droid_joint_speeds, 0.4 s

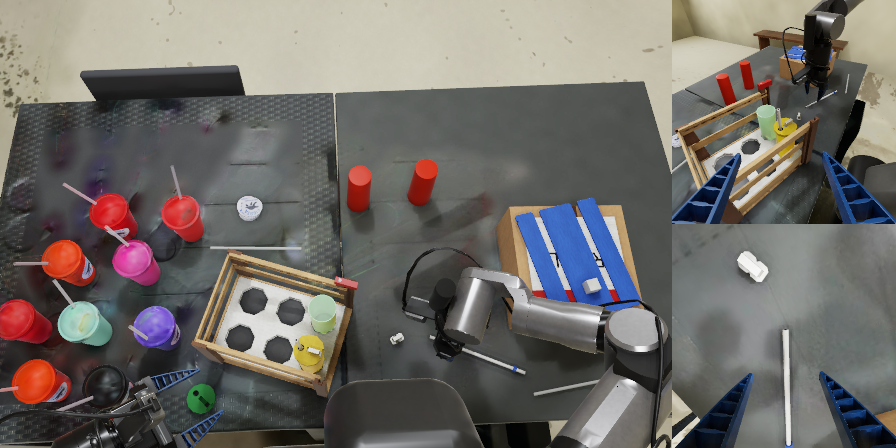R joints -69 -64 87 -108 -71 64 -90, 313 -216 57, -1 -1 -100, 91 -41 -1, 65. L joints 54 45 44 -132 -42 -69 -6, 183 249 317, 50 -80 -34, -85 -53 0, 75. Camera 67 30 1308, 38 -1 -92, -3 -100 -1

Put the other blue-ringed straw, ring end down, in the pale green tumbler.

[0.06, 0.08, 0.04, 0.12, 0.06, -0.08, -0.02, 0.72, 0.00, 0.00, 0.00, 0.00, 0.00, 0.00, 0.00, 0.25]
